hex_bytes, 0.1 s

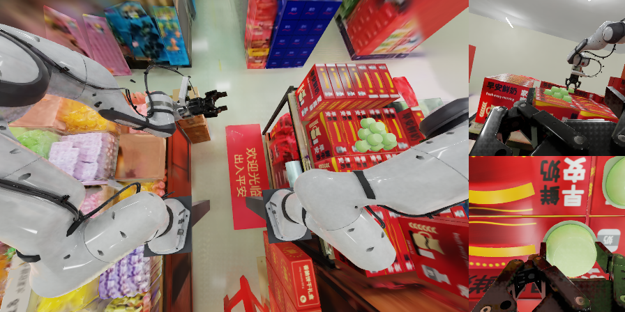R 980 655 191, 0 100 0, -9 0 100, 63. L -5 536 395, 96 -25 8, 2 -26 -96, 88. Camera 1094, 5 97 26, 100 -5 0

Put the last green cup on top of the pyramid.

87886C7A780B8027D5BDB800800800800800800000
